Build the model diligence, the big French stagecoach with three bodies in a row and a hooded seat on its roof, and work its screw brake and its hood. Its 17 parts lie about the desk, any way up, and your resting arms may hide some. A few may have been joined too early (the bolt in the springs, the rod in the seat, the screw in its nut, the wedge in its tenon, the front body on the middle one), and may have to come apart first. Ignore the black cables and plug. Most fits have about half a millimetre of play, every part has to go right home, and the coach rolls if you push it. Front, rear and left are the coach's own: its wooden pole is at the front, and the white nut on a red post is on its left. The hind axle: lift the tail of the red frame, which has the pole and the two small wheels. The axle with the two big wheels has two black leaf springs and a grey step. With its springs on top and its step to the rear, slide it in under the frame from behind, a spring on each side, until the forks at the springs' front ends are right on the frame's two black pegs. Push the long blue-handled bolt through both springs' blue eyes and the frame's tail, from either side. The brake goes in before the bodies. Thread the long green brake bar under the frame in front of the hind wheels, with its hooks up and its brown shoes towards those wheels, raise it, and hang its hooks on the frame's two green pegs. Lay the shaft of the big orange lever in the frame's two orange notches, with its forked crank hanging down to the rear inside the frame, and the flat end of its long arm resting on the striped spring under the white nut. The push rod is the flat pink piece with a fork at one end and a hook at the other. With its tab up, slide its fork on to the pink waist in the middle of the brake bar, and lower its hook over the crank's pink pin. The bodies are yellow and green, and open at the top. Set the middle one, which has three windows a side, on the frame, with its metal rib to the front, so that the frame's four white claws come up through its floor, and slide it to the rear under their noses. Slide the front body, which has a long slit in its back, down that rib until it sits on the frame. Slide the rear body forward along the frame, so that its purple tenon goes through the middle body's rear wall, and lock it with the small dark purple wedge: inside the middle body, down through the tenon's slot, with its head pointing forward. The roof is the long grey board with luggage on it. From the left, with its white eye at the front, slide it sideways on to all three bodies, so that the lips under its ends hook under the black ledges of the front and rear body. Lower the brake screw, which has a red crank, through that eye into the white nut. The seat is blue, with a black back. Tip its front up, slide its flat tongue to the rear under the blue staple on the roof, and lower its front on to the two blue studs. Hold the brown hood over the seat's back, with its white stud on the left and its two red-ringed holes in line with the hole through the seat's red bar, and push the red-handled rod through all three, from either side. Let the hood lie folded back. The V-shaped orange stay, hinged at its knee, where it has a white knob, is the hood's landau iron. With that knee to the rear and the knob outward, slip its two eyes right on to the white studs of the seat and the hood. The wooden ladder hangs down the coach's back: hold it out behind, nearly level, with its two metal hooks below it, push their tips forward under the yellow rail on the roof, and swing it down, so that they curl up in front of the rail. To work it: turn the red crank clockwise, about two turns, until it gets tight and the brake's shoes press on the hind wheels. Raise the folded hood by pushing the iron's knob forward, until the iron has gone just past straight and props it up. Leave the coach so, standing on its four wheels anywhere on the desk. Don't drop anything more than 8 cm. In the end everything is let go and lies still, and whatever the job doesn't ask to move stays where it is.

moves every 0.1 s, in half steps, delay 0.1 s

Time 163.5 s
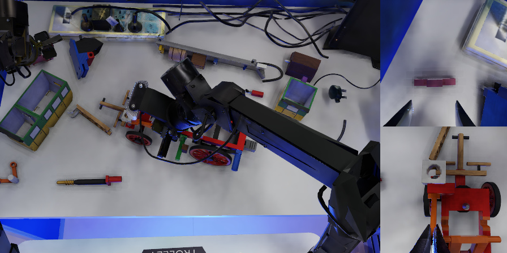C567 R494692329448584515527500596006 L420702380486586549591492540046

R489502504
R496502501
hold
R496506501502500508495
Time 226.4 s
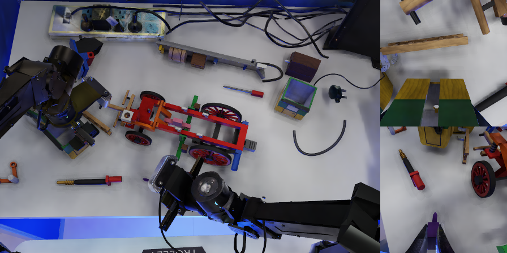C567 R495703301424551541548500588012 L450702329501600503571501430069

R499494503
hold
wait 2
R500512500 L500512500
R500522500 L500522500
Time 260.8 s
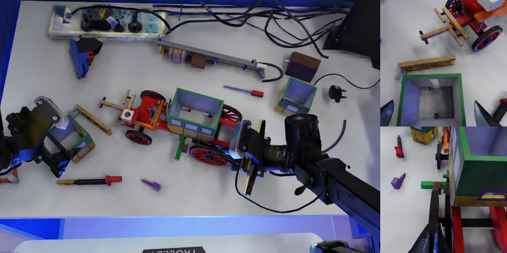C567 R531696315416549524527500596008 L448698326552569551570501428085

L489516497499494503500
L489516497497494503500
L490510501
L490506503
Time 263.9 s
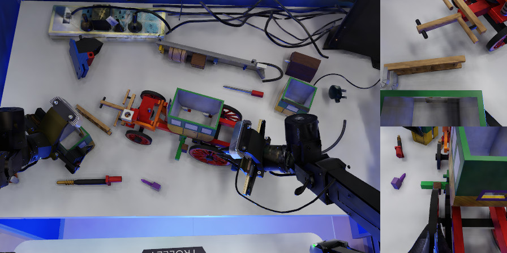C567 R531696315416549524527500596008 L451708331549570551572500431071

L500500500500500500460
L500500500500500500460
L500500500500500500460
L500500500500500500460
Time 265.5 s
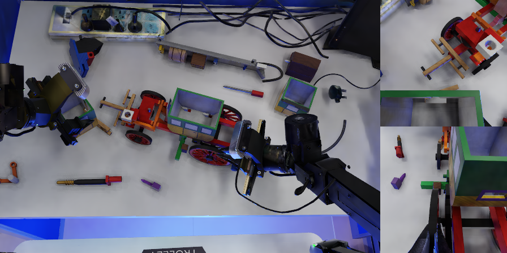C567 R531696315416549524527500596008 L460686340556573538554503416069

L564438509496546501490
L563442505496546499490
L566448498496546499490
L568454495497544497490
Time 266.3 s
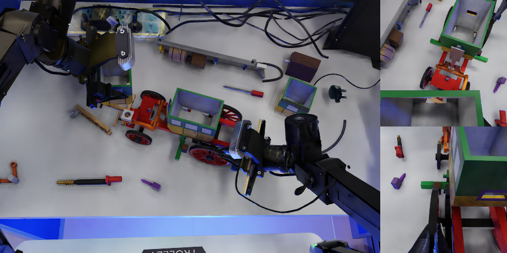C567 R531696315416549524527500596008 L483670344566575505505502400069

L545484477496528493490
L538488475496524493490
L540486479498524494490
L543488476498524492490
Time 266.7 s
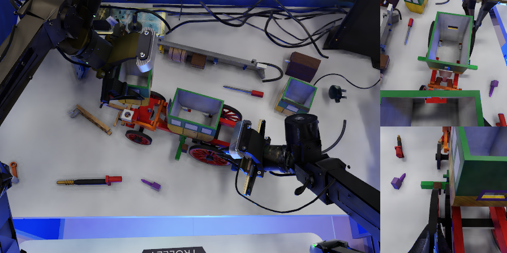C567 R531696315416549524527500596008 L494668342567574490484501401069

L535488477496520493490
L526492481496514493490
L522498483496508495490
L520498485496506495490
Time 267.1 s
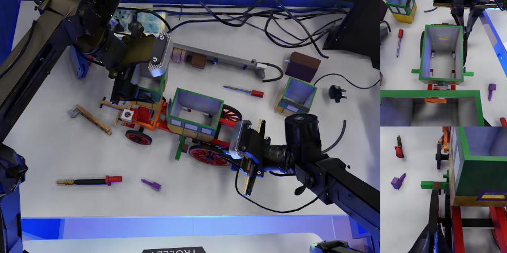C567 R531696315416549524527500596008 L499668340567573484476501403069

L519498488498506494490
L517498488498504494490
L517498488498504494490
L515496489496504495490
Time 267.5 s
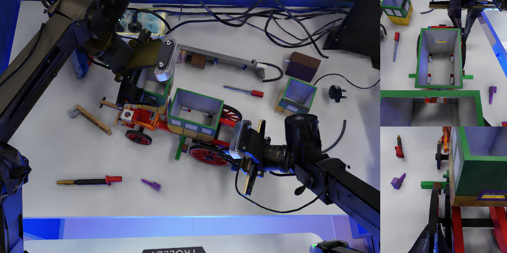C567 R531696315416549524527500596008 L501670339566573483473501404069

L510492491496504495490
L506492492496502495490
L506490492496502495490
L506490492496502495490
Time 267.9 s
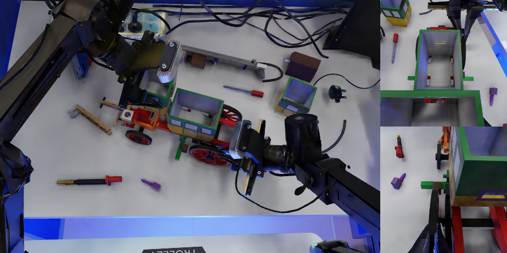C567 R531696315416549524527500596008 L502671339566573482473501404069

L504490492496502495490
L502492493
L501496496
hold
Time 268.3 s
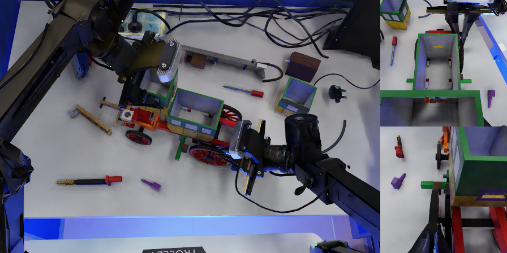C567 R531696315416549524527500596008 L502669338568571480472500404069

hold
hold
L500498500499500498490
L500500500499500496490
L500504500
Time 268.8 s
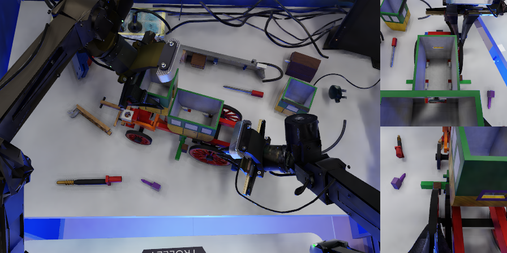C567 R531696315416549524527500596008 L503669338568570480471500404069

L500508500
L501510502
L499512503
L499514503
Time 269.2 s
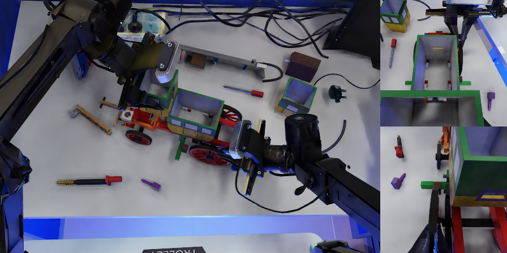C567 R531696315416549524527500596008 L502670338570569479472500404069

L499518503
L499522503
L499526503
L501530502502500506490
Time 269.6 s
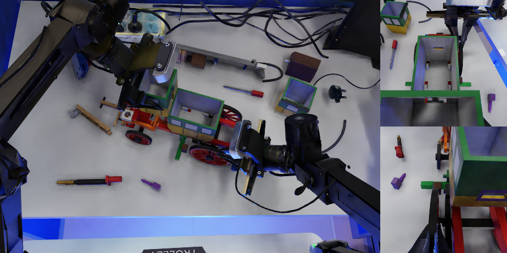C567 R531696315416549524527500596008 L502670338572567480473500404069

L501534504502500508490
L501532504503502510490
L501532504504502511490
L501532502504502511490
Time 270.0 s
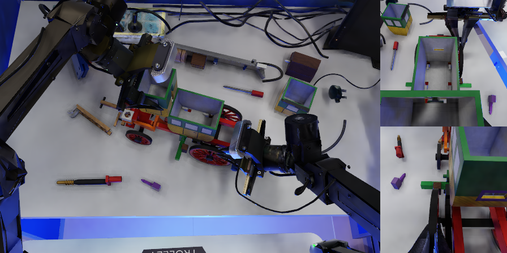C567 R531696315416549524527500596008 L502670338573566480473501404069

L501532502504502511490
L501532504504502511490
L501532504504502511490
L501532502504502511490
L501532502504502511490
L501532504504502511490
L501532504504502511490
L501532502504502511490
L501532504504502511490
L501532504504502511490
L501522502504502511490
L501510502504502513490
L501500502502502514490
L499492503501502510490
L498494501
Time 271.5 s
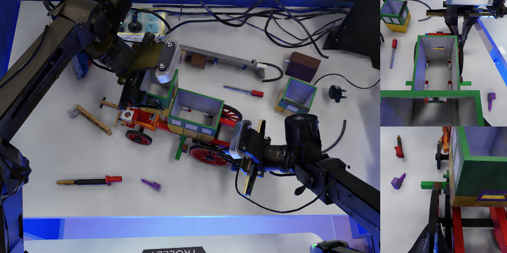C567 R531696315416549524527500596008 L503669338569569480472500404069

L496502499
L496506501
L496506501
L497506503
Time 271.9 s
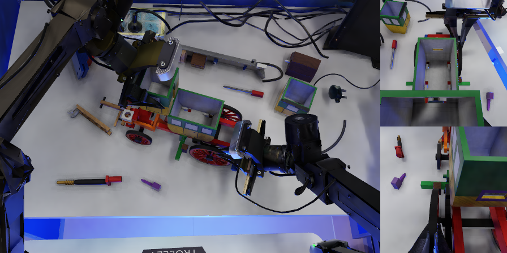C567 R531696315416549524527500596008 L503668338569569479471500404069

L497506503
L498506501
L498502501
hold
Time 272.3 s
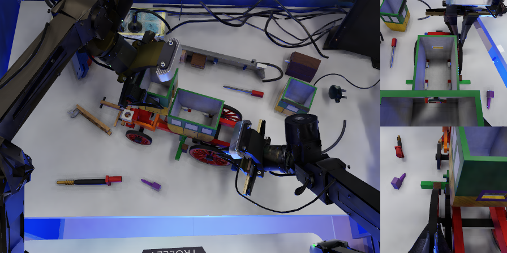C567 R531696315416549524527500596008 L502669338568570479472500404069

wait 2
L498500501501500497490
L498502501
L498504501
L501502502
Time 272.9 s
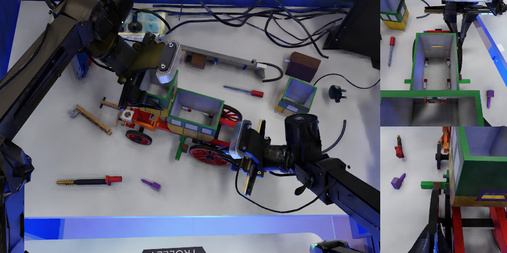C567 R531696315416549524527500596008 L502671338568571479471499404069

L501504502
L500504500
L500504500
L501504502
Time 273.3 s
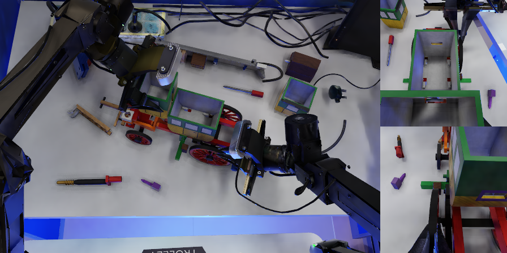C567 R531696315416549524527500596008 L502673338568571479471499404069

hold
L500496500
L500494500
L500492500
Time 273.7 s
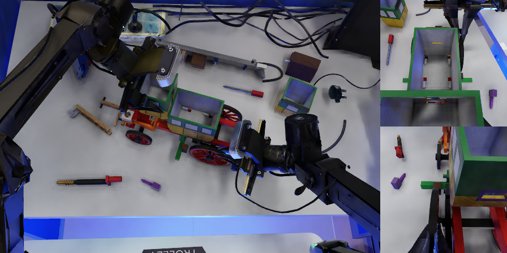C567 R531696315416549524527500596008 L502674338568571479471499404069

L500492500
L500492500
L502494499
L502496499
hold
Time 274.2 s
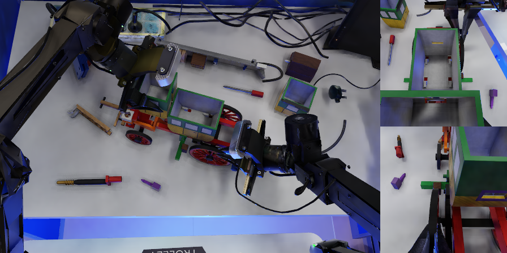C567 R531696315416549524527500596008 L502673338568570480471500404069

L502510499
L502522499
L502530499
L501530502
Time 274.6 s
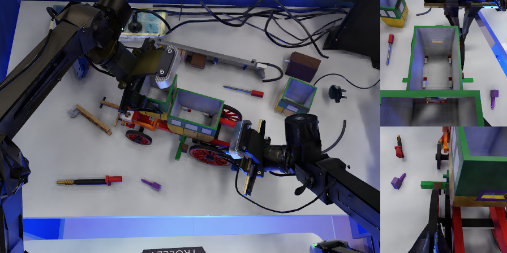C567 R531696315416549524527500596008 L502676338569570480471500404069

L501530502
L503530501
L503530501
L503530501
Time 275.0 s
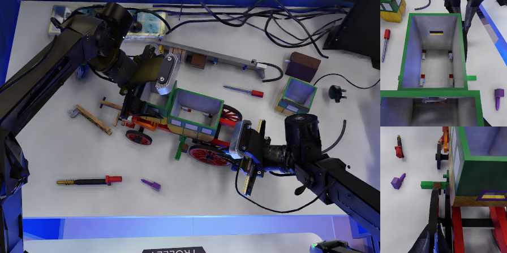C567 R531696315416549524527500596008 L502682338569570480471500404069

L503518501
L501516502
L501518502
L500522500
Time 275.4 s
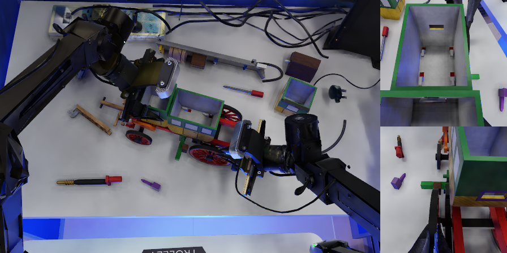C567 R531696315416549524527500596008 L502685338569570480471501404069

L501522502
L501516502
L501516502
L502520499
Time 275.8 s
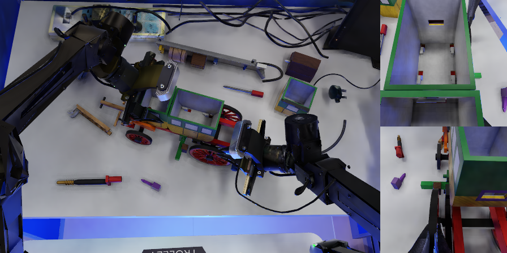C567 R531696315416549524527500596008 L502687338569570480471501404069

L502518499
L500512500
L500508500
L500510500
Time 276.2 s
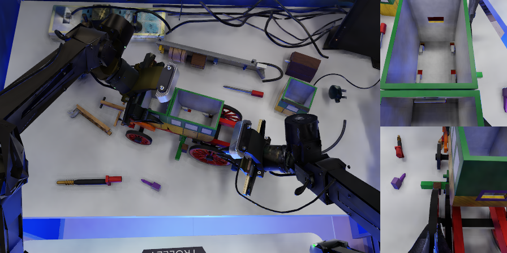C567 R531696315416549524527500596008 L502688338569569480472501404069

L500510500
L500510500
L500506500
L500502500
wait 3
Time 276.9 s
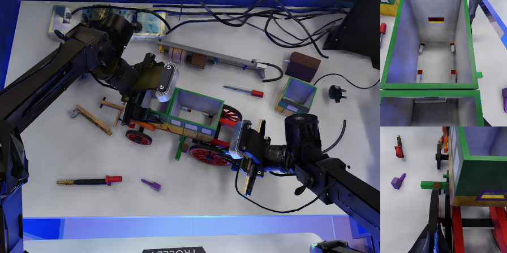C567 R531696315416549524527500596008 L502688338569569480472501404069

hold
L500502500498500501517
L500502500498500501517
L500502500500500500514
hold
